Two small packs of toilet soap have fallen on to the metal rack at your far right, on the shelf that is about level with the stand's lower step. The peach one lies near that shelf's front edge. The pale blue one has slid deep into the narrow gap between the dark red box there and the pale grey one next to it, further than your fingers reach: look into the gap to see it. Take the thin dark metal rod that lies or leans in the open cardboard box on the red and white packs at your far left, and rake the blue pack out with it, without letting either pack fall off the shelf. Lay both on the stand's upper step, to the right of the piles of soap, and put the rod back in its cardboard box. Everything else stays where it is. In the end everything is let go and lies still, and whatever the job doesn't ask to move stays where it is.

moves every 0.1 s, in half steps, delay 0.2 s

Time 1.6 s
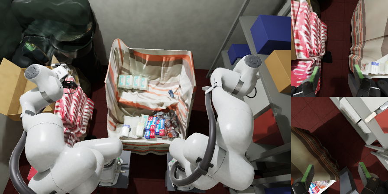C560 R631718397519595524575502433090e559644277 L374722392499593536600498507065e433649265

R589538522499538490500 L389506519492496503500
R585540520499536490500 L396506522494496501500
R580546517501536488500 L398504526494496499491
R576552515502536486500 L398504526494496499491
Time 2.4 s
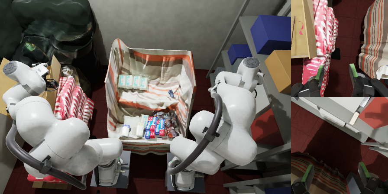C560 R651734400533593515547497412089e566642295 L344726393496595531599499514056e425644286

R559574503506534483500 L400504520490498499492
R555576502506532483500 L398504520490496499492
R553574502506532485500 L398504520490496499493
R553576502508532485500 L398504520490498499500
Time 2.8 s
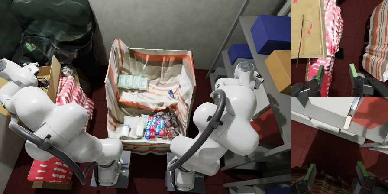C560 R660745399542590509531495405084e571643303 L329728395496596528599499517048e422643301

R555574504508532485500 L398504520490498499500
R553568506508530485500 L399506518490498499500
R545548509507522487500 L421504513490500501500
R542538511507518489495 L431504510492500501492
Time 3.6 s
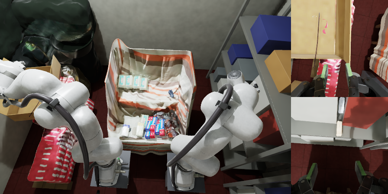C560 R669764398553585500505497400079e580647316 L307730397494597522598501522040e416650327

R529514511505508493500 L471496509498502496500
R527512509505508493500 L477496509
R525510509505506493500 L479496510
R525510509503506494500 L479496510
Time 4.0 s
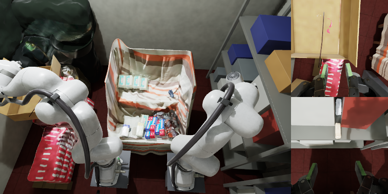C560 R672768398555584498499498400079e583648320 L301731397494598520597501523040e413653333

R523510509503506494500 L481496510
R519504510503504494500 L487496510
R517500510504502496500 L493496509
R513496509 L499494508
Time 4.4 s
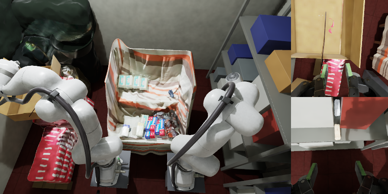C560 R673770398556583497497499400079e584649321 L299731398494598520597501523040e412655335

R513494509 L501494508
R511494509 L501494506
R511494509 L500496502
R509494507
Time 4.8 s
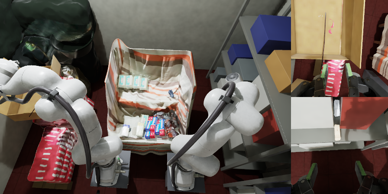C560 R674770398556583497496499400079e584649322 L298731398495598520598500522040e411655335

R507498505
R502500504
hold
hold
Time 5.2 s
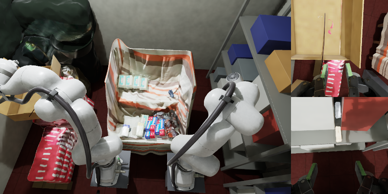C560 R675769399557582498496500400079e584650322 L298730399496598521598500522040e410655335

hold
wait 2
R514524496500500498500 L486518500488500499500
R528552495500500496500 L470536499477502497500
R534564494499500494500 L462542498471504497500
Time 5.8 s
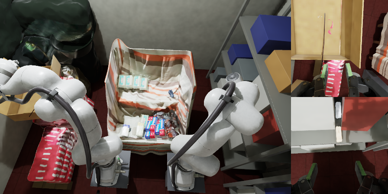C560 R675769399557582498497500400079e585650323 L299731399496598520598499521040e409657337

R542578495 L447552498466504498500
R544584499499500494500 L439558497462506498500
R542574501 L441550497462506498500
R545578503499500494500 L439558497462506498500
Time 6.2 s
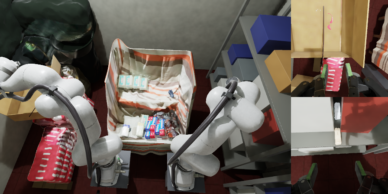C560 R681779397560580498497500400079e589654328 L295738398500600509598498519040e403664343

R547580503499500494500 L437566497462506500500
R543572503501498494500 L441562497466504502500
R545576503501498494500 L445570498470502501500
R547578503501500494500 L451576498472502503500
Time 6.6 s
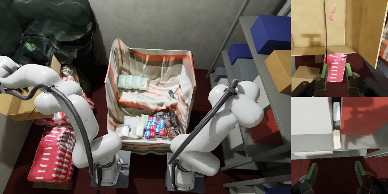C560 R686791396562578497497499400079e595661335 L288748398504600493599497516040e393677349

R545572505 L458568499476500505500
R547576505501500494500 L464572500481498506500
R549580506501498494500 L470576501485498506500
R545574505501498494500 L476568501489498505500
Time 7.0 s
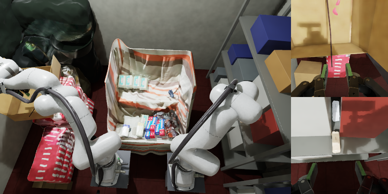C560 R692802394564577497497499400079e600668342 L283760397505599484599497514040e385690352

R547578505501498494495 L478572501491496507500
R545576507501500494495 L478570503495496509500
R543572507503500494500 L478568504495496509500
R533552508 L482546504497498508500
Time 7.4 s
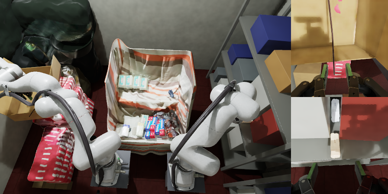C560 R698812393567574497498498400074e604677347 L281773396506598480599496513040e382697353

R529544509 L484538504497498508500
R527536507 L485530506497498508500
R525532505504498500500 L485528506499496508500
R523532503 L487528506499496508500
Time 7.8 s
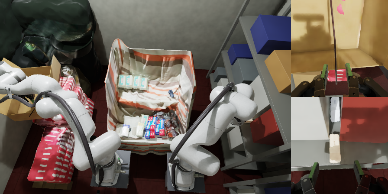C560 R702820393569573497498498400074e607685351 L280781396506598479599497513040e381701353

R520528502502500500500 L487524506499496508500
R518526502 L489520505499496508500
R516522502 L489518507499496508500
R518520500 L491516507499496506500
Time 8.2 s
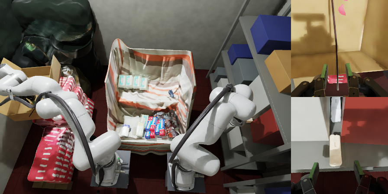C560 R704824394570572497499498400074e608689353 L279785396506598480599497513040e380703353

R518520498 L491518507499496506500
R516516498 L489512507499496506500
R512512499 L489506507499498508500
R508508501 L489500509499498508500
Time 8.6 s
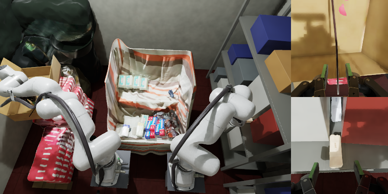C560 R706826393570572497499497400074e609692353 L280788395506598479599496514040e380704353

R506504501 L489498509499498508500
R504502500 L491498509499498508500
R504502500 L491498509499498508500
R504504500 L493498507497498506500
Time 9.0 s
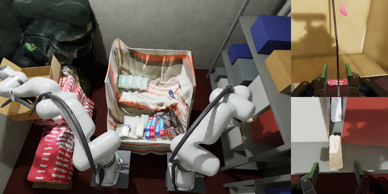C560 R706827394570571497498498400074e610693353 L279788396505598480599497514040e380704353

R502504500 L498498502
hold
R496502502
R496500502
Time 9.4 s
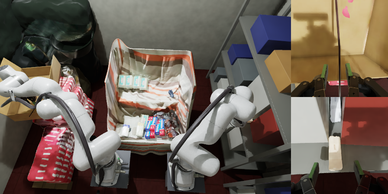C560 R707827393569572498498499400074e611693353 L278788397503598479599500515040e380705354

hold
hold
hold
hold
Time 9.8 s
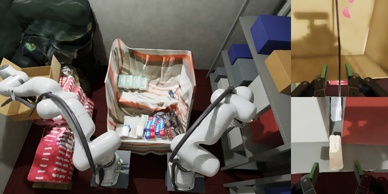C560 R707828394569573498498499400074e612693353 L278788397503598479599500515040e380705354

R518518500500500496494 L506520495502500498491
R536538502500500496494 L511540491502502498491
R550554500502500496493 L513554488502504498492
R557562502 L515560488
R553560504 L513554488
R547554509 L511548489502504496500
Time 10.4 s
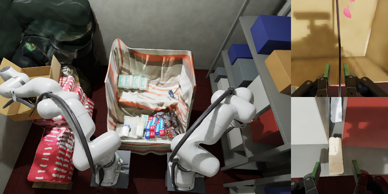C560 R712832393570571498498499400065e614698353 L279794396503598479599501515031e380705354

R533536510 L507530491502504496500
R519522512 L505516493504504498500
R511510511500498500460 L504506498504506498470
R505504509500498502460 L504502498504506498470
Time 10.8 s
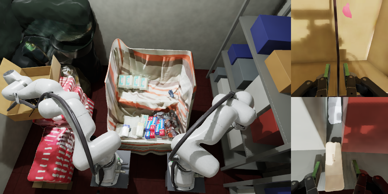C560 R717839393571571498498500400064e617706352 L279800395503597478599501515029e381706355

R503502508500500502460 L506500499504506498472
R500502504500500502460 L506500499504504498482
R500504502498500502460 L508500499504504496491
R500504500498500502467 L508500499504502496491
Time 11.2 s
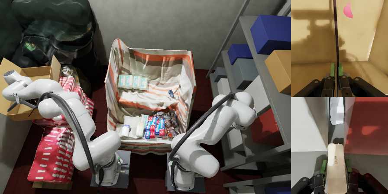C560 R718838394571571499498501400033e618707352 L279800395502598478599501514009e381706355

R500504498498500502467 L506500497504500498491
R500504498500500500467 L506500497
R498504498 L506500497
R498504498 L506500497
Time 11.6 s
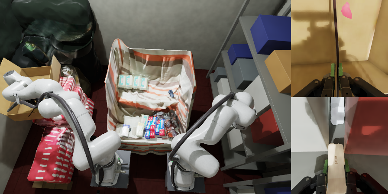C560 R718838394570571499498500400033e618707352 L279800395503598479599500513009e381705355

R498504498
R498504498
R498504498
R498504498
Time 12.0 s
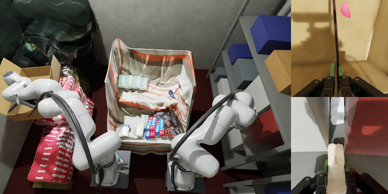C560 R718838394570571499498500400033e618707352 L280800394503598480599499513009e381704355

R480494498 L500482502
R462484498 L498464502
R443462498 L498432502
R427442498 L500404500
R421406497 L500376496
R429370494 L499360492
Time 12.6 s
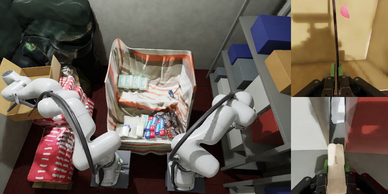C560 R714838395570572499499500400033e616704353 L280795395504598482599499513009e382701355

R450378488 L497392488494502501491
R467402480498504496490e463402480 L495432489492502501491
R479434472496504496490e476432483 L493468489492502501491
R485456472495504494490 L491490489490502501491
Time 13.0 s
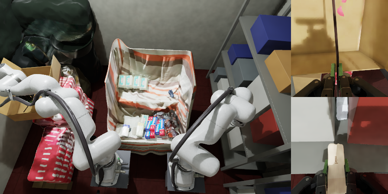C560 R707827397569573501500502400033e612695353 L281779396505598483599498514009e383695353

R487466477495504494490 L487494489492502503491
R492468481495502494490 L485494492492502503491
R492468487495502494490 L485494494492502503491
R493474493 L486494498494500503491
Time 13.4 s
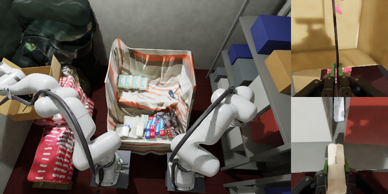C560 R706825394569572499498501400033e611690352 L282778395505598481599497513009e383694353

R494484497 L486496500
R494494499 L488498501
L494500501
R502506500
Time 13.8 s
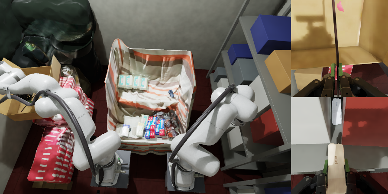C560 R705821394570571498498499400033e609687351 L280778394504598479599498512009e382696353

R506506501
R506504503 L502498502
R506504503 L504498502
R506504503
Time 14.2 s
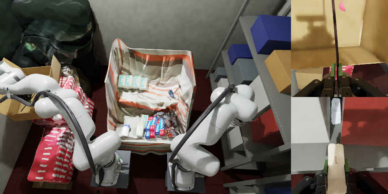C560 R705821393570571498498499400033e609687351 L280778394504598479599499513009e382697353

R506504503
R506504503
R506504503
R506504503
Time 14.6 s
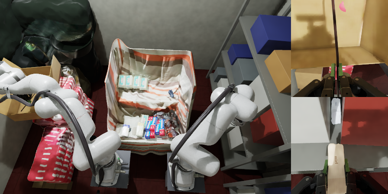C560 R705821394570571498498499400033e609687351 L280778394504598479599499513009e382697353

R506506501
R504506502
R502504500
hold
hold
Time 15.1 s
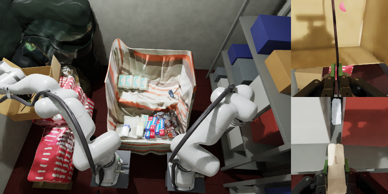C560 R705822394570571498498499400033e609687351 L280778394504598479599499513009e382697353

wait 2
R474464505502498502490 L506468501
R449428508500496504490 L508436501
R423392511501496506490 L510408499
R398368510501496510490 L510390497
R386358503501498510490 L510384497
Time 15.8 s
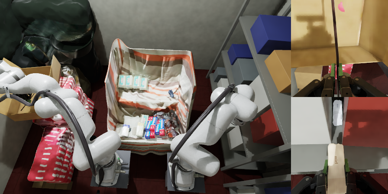C560 R704817396571571499500499400033e607683350 L281773395504598479599498513009e383694352

R402394491499500510490 L506418497
R401398483499500510490 L504424498
R399398479497502508490 L510426497500502502491
R393384482497502508490 L516414498502504500491
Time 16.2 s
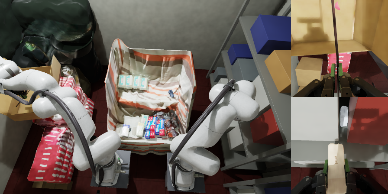C560 R694800400568573503503501400033e599670344 L283758395505598480599498513009e384688350

R388372485495502509490 L530406499504508498491
R381364483495500509490 L544404499506510495491
R389376479495500509490 L552418500507514495491
R396390474495500507490 L556436498509516493491
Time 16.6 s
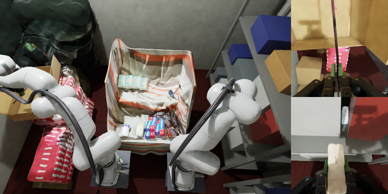C560 R681782403565576504505501400033e590657333 L287743395505598483599497512009e387682348

R406406472495502507490 L560450495509516491491
R410414474497502506490 L564460493511518491491
R413418478497502508490 L566466492511518489491
R413418480497500508490 L566468494513518490491
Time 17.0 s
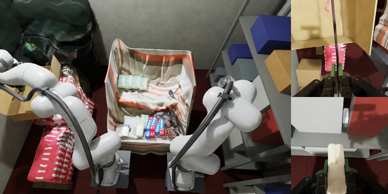C560 R672769403564576505506501400033e583650323 L294736396507599486600494507009e392675346

R415418480495500509490 L566472496513520490491
R415418480495500509490 L566474498515520492491
R415418480497500508490 L566476500515520492491
R413420480497500508490 L564476501517520494491
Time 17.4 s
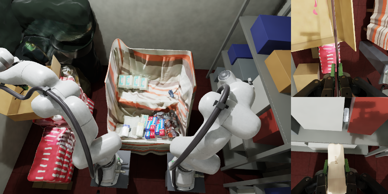C560 R664756404563578505507501400033e576645314 L304731396513599490599487500009e398667343

R413422480497500508490 L564476501517520494491
R413424480497500508490 L563476501517520494491
R411426482497500508490 L562474499517520494491
R409428482497498510490 L560474499518518496491
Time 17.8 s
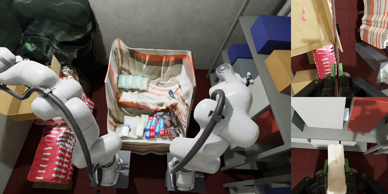C560 R655744405561579506508501400033e570643305 L315728396518598495598482492009e404660338

R409432482495498511490 L558474499518518496491
R405436483495496511490 L559474501518518496491
R404440485495496511490 L559474501518518496491
R404442489497494510490 L557474502518518496491
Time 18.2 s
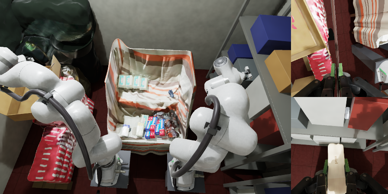C560 R645732406560580507510501401033e566642297 L325724397523597500596478484009e409654332

R402444489497494510490 L555474502520516496491
R400446491495492511490 L555472504520516496491
R398448492495492511490 L555472504520516496491
R397454494495492511490 L557472508522516496491
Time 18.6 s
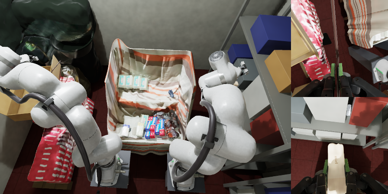C560 R633723407558581509514501401033e562642290 L335721397527596503593474475009e414650326

R395458494495490511490 L557472508522516496491
R395462494495490511490 L557472510521514494491
R391468494495490511490 L555472510521514494491
R390472492495488511490 L555472510521514494491
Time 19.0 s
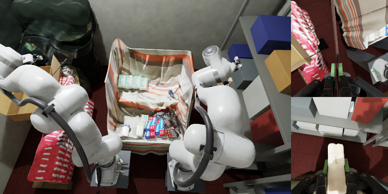C560 R620716408555583511519501402033e560642285 L345718397532595507590472466009e417647320

R390476492495488511490 L555470508521514494491
R388480493495488511490 L557470508521514494491
R388484493493486511490 L559472505523514491491
R388488493493486511490 L559472505521514492491
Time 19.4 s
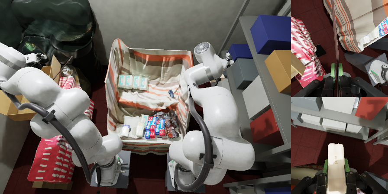C560 R606711410553584515525501403033e559643282 L354715398536593511586471458009e421645314

R387494495493486511490 L559474505521514492491
R387498495493486509490 L559474505521514492491
R389500495493486509490 L561474505521514492491
R389508499495484509490 L561474505521514492491
